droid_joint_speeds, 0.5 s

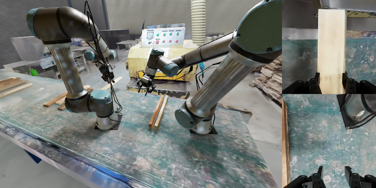R joints 131 -111 140 -135 -80 60, 154 66 150, 10 32 -94, 28 90 33, 50. L joints 96 -90 122 -110 -113 -152, 377 375 124, -14 -41 -90, -29 -85 44, 49. Camera -564 -2 571, 85 9 -51, 9 -100 -4

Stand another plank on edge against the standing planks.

[-0.07, 0.41, -0.19, -0.70, 0.28, 0.14, 0.43, -0.23, 0.03, -0.01, 0.01, -0.39, -0.15, 0.91]
